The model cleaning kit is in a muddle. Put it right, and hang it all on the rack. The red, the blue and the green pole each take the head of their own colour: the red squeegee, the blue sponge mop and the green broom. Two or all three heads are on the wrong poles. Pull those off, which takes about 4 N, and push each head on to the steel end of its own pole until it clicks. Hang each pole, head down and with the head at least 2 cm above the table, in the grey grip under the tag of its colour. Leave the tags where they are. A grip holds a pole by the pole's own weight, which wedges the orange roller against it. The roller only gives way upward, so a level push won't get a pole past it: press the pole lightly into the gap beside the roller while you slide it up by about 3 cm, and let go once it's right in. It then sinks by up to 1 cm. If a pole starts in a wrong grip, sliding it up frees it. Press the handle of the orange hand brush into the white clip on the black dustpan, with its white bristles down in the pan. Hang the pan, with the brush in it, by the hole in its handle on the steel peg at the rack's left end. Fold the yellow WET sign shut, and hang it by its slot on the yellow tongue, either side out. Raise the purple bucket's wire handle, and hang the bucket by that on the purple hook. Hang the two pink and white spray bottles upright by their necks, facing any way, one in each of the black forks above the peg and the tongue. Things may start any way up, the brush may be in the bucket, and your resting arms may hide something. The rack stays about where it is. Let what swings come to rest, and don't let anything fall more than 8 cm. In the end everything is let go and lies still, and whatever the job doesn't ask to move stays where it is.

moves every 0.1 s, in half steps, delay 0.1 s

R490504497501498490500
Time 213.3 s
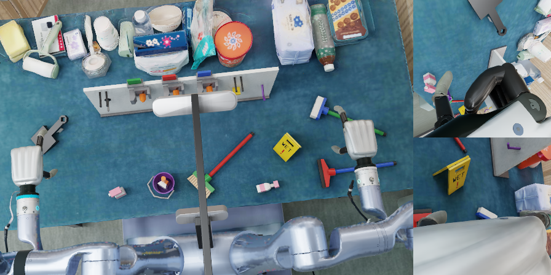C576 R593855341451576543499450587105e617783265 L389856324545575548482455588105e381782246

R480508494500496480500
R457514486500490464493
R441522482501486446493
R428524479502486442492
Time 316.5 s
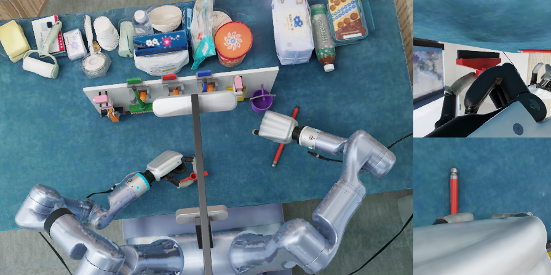C576 R551886342487598483407494536026e594783306 L491884311589524461540501592021e401809284

R551526473470504501505
R524514482484500500500
R509508491
R501504492
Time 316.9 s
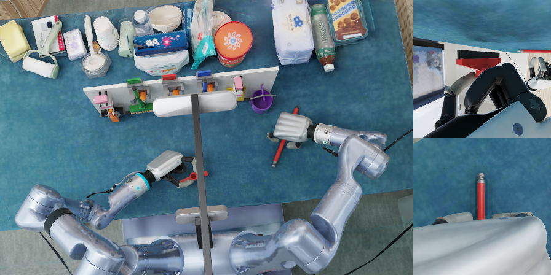C576 R560890338485593466408500540028e593789306 L491884311589524461540501592021e401809284

R503502492
R503502492
R503502492
R504502496
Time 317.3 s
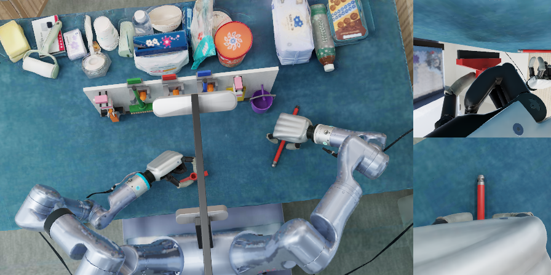C576 R560890338485592465408500540028e593790306 L491884311589524461540501592021e401809284

hold
hold
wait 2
R498510496
R497518492
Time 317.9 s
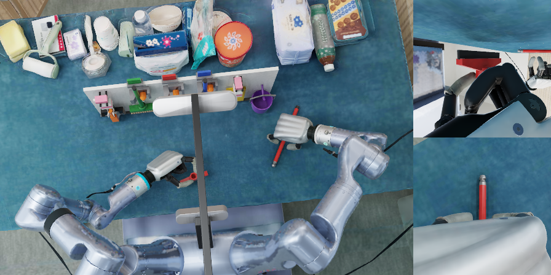C576 R560890337485592465408500540028e593790305 L491884311589524461540501592021e401809284

R493530487500500500495
R493536489500502500495
R495528491500502500492
R496516498502500500493
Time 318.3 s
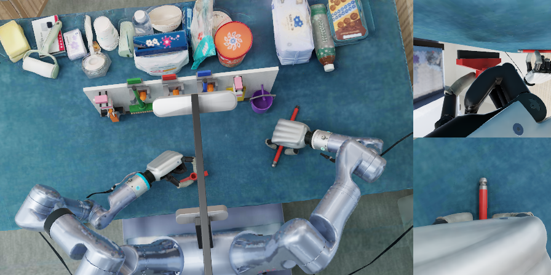C576 R559896334485592464408500540027e593794304 L491884311589524461540501592021e401809284

R498506502502500500479
R498504504500500500483
R498502502500500500495
R498502502500500500495
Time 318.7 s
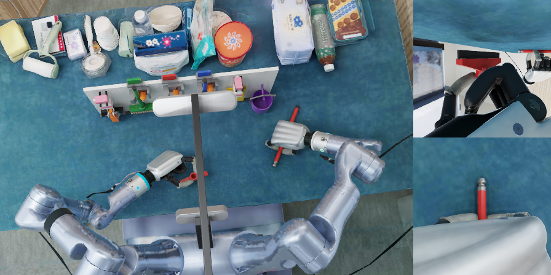C576 R559897334485592465408500540011e593796304 L491884311589524461540501592021e401809284

R498502500500500500495
R498492500
R498482500
R492462501514494501495
R484450500526490503495
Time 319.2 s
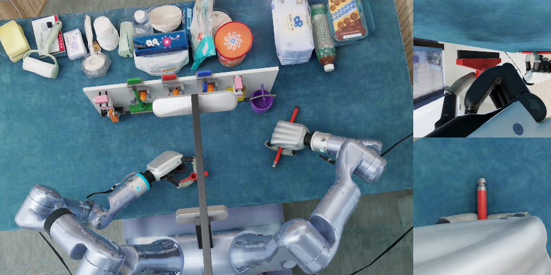C576 R558895334485593466408499538011e593793304 L491884311589524461540501592021e401809284

R466448495542484504495
R454452493556476504495
R449454485558474508495
R449452487561474508495
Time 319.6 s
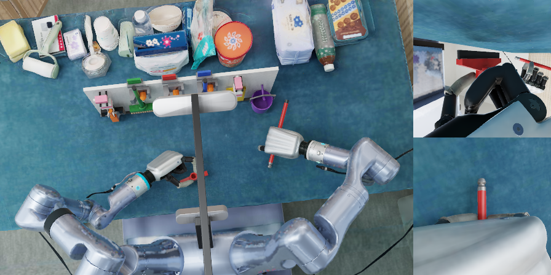C576 R551886332487599499403488520011e598787302 L491884311589524461540501592021e401809284

R449454485561474508495
R445456482560472508495
R445456486562470506495
R445456488561470508494
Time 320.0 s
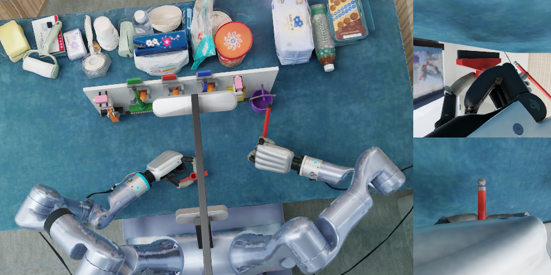C576 R541876330479589541402482490011e601791297 L491884311589524461540501592021e401809284

R448456501561470508494 L517498514500498500490
R447456509562470506494 L536498526498496500490
R448456515560470506494 L576492544498494496490
R446456517558468506494 L604490561498492496490
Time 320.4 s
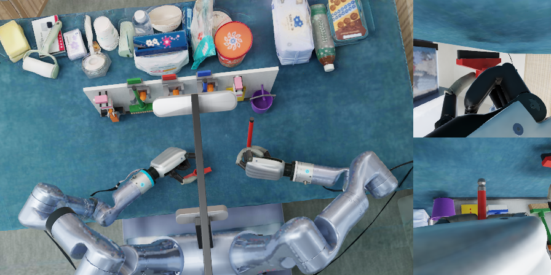C576 R530868330464561571408490461011e599798296 L495884316590525463537502593021e404810285

R460466514542476504494 L618486568499492494490
R473476509526486505494 L618486568497490494490
R487488505514494503494 L590490549498492496490
R494496501 L563490530
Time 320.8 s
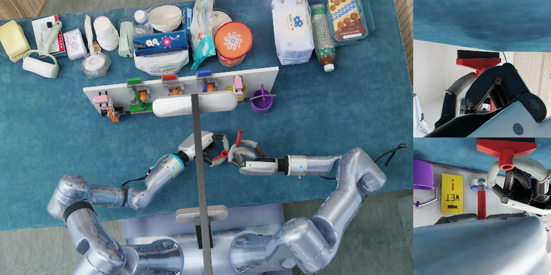C576 R523862332452540578415500447011e595802299 L517882329593522470531502595021e416817291

L529498515
L510498505
R500496502
hold
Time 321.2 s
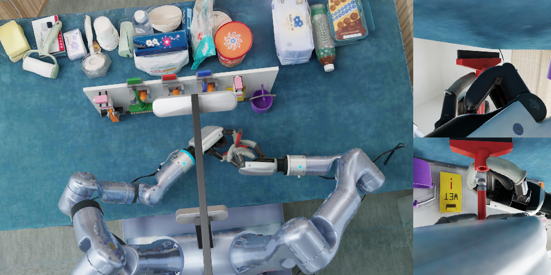C576 R522862332451539578415500447011e594803299 L522882332593521470530502595021e421818293

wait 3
R500504502 L500496500
R500510504 L500494500
R498510502 L500492500
R498510500 L498492502
R500514500 L498490504
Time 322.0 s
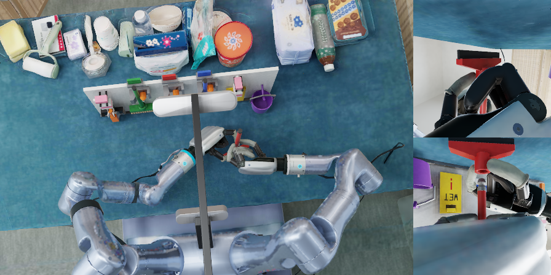C576 R522863333451538578415500447011e594804299 L523881332593521470530502595021e421818293

R500512498 L498490504
R500512498 L498490504
R500514498 L498490502
R502516498 L500490502
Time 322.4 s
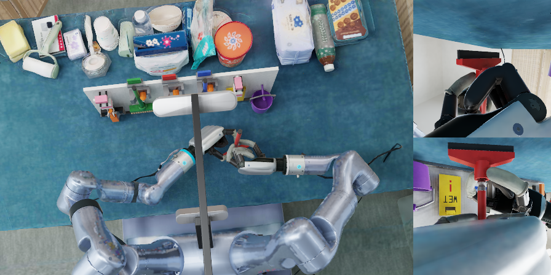C576 R522864333450537578416500446011e593806298 L522880332593522470530503595021e421817293

R502518500 L502486500
R502516500 L502488498
R502512500 L502488500
R502508500 L502490498
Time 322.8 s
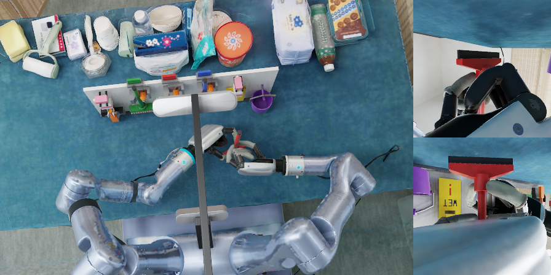C576 R522867333450538578416500446011e591809298 L522878332593522471530502595021e420816294

R502508500 L502492498
R502508500 L504492498
R504508502 L504494500
R504508502 L504494500
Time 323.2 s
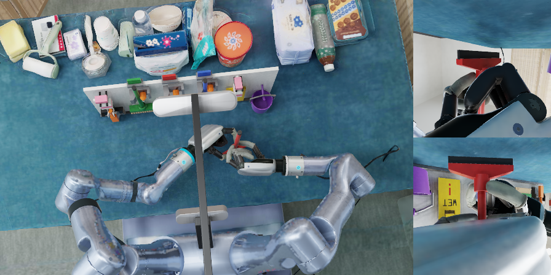C576 R522867333450537578416499446011e591810297 L522878332593522471530503595021e420816294

R502508500 L502492500
R502508500 L502492498
R502508500 L504494498
R504508500 L504494498
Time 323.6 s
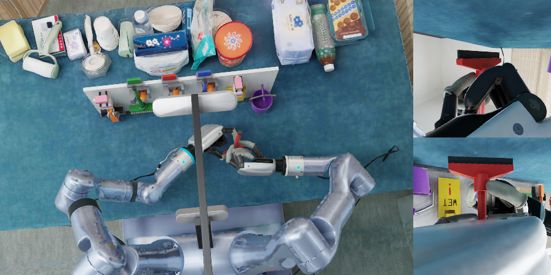C576 R522867333450537578416499446011e591810297 L522878332593522470530503595021e420816294

R504508500 L504496498
R502508500 L502496498498500498515
R502510500 L502496500498500500515
R502510500 L502498500500500500511
R502504500 L496506502
L494508501
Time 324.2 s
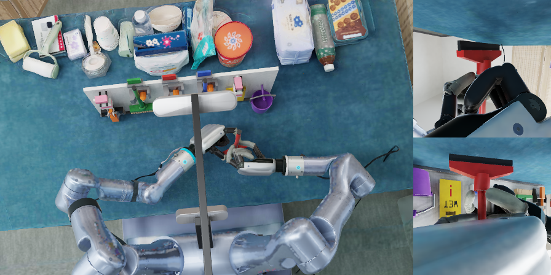C576 R522868333451538578415500447011e591810297 L523876332593521470530502595024e420815294

L496508502
L496506502
L486500503500500500507
L475496506500500500507
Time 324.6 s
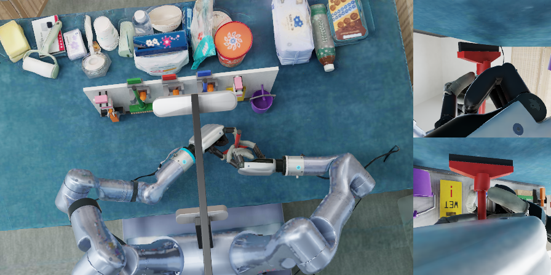C576 R522868333451538578415500447011e591810297 L522877332593521470530502595025e419815294

L463494512500500502505
L456492516
L451496503502498504505
L449500489503498506505
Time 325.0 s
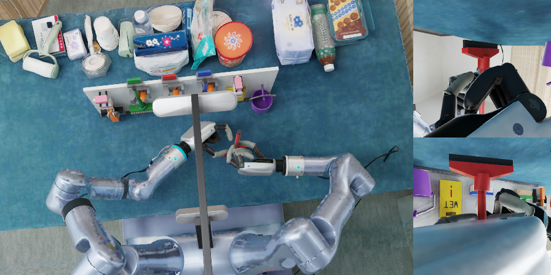C576 R522868333451538578415500447011e591810297 L515875334593521471530503595029e414812293

R479502508498504500494 L421498468501496508507
R460504518498510498494 L390498459503494512507
R422506538500518498494 L374498453505492515509
R394508554498524498494 L374498451505492515507
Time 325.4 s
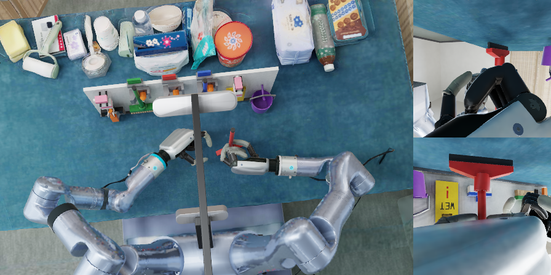C576 R516869335455539580413500451011e590809299 L498875327592528474527502596036e402806287

R379512562496526500494 L372498451505492515509
R381516566498526500494 L370498451504492517508
R384520571498524500494 L370498451502490516509
R384520571496524502494 L370498449502490516507
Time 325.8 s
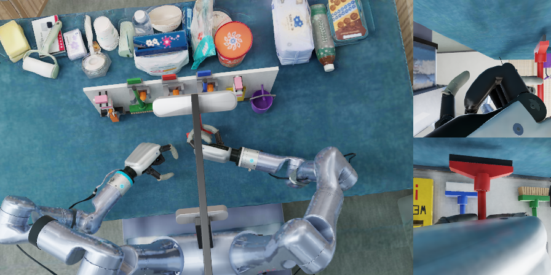C576 R493872349472540587405501469011e580813302 L472874317590538479522501598044e389796274

R414514556498518500494 L372500451504492517509
R440510534498510500494 L374500453504492517508
R474504520 L403500466505494515506
R489498505 L432500477503496510500
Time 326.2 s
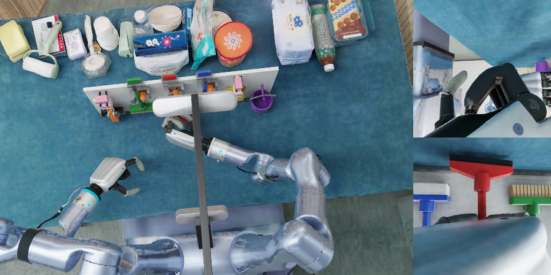C576 R478875358481542589402500479011e567820303 L451873308587546485517501599051e383786264

L469500489
L486502497
hold
hold
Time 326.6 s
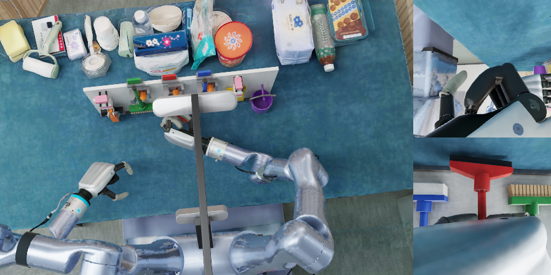C576 R477875359482542589402500480011e566820303 L443874305586550487515500599053e382783261

hold
hold
hold
R499500512502500502494
R498502522
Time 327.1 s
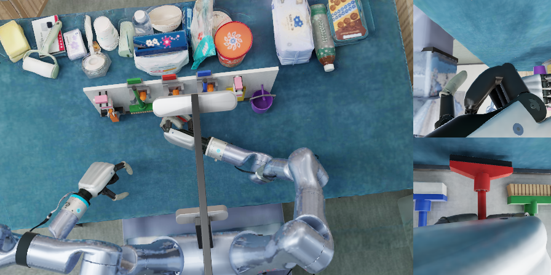C576 R477875360481542589402500480011e566820303 L442873305586550487515500599053e382783261

R496500520
R495498512
R499488508
R501480506
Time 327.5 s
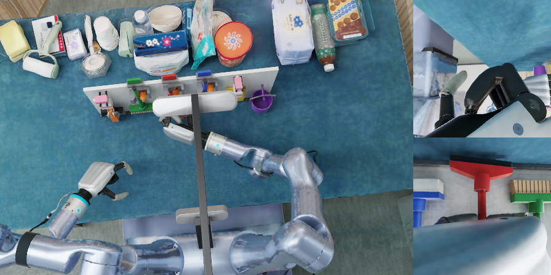C576 R476874363481541589402499479011e563820304 L442873305586550487515500599053e382783261

R501474508
R501476508
R499478510
R499480514
